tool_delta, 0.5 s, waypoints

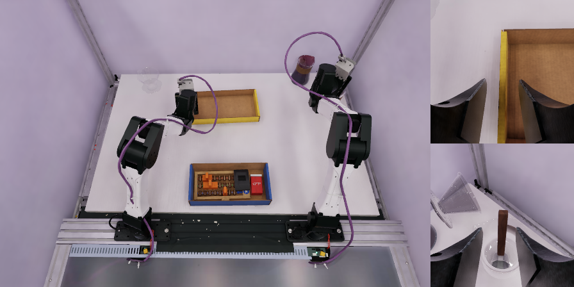R 495 810 737, 75 20 63, 65 -2 -76, 40. L -143 906 716, -8 39 92, 100 4 7, 40. Camera 966, -2 87 49, 100 2 0

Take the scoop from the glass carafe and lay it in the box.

R500500500499500500499 L524500504497507499499
